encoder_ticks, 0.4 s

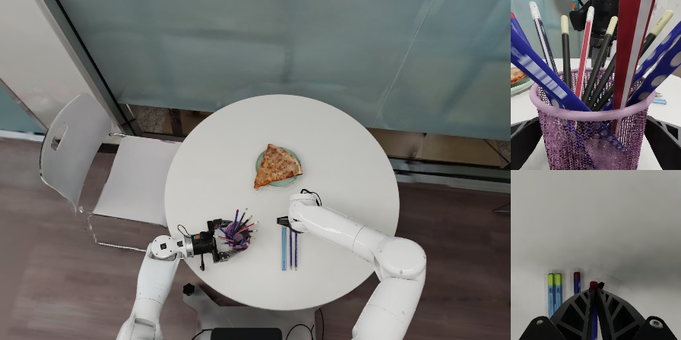R joints -11 -53 -18 -85 145 29 -55, 467 -147 33, 15 0 -99, -3 -100 0, 6. L joints 78 -68 -74 -62 -17 -17 -70, 417 64 52, 23 -96 -16, -97 -24 0, 86. Camera 43 -29 1296, 46 2 -89, 1 -100 -2
1925,1441,1839,1083,3703,2375,1420,6,2941,1276,1202,1338,1849,1852,1246,86

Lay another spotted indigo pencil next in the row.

1909,1428,1831,1106,3691,2375,1433,21,2941,1276,1202,1338,1849,1852,1246,46
